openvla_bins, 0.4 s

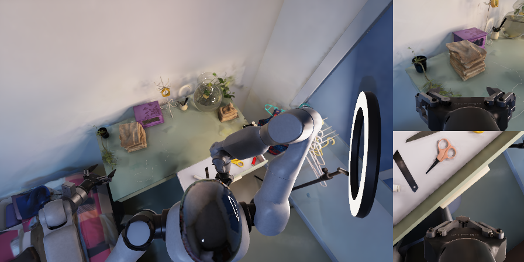R 161 311 1010, 19 74 64, 93 6 -35, 0. L -460 182 966, 23 -46 86, 96 23 -14, 102. Camera 1170, -1 -45 -89

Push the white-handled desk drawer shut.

128 132 137 128 127 128 0 128 128 128 128 128 128 255
